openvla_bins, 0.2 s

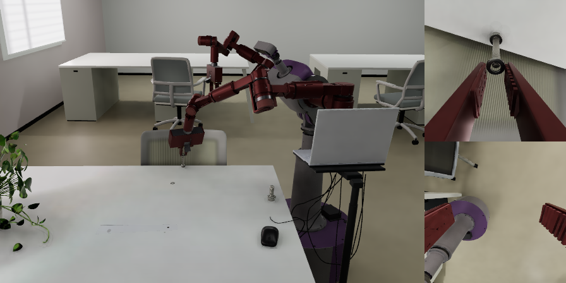R 11 -286 2340, -1 95 31, -30 -29 91, 92. L -145 56 1994, -18 66 73, -94 12 -33, 18. Camera 816, 0 -94 -34

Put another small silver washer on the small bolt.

128 128 128 128 128 128 255 128 129 129 128 128 128 12
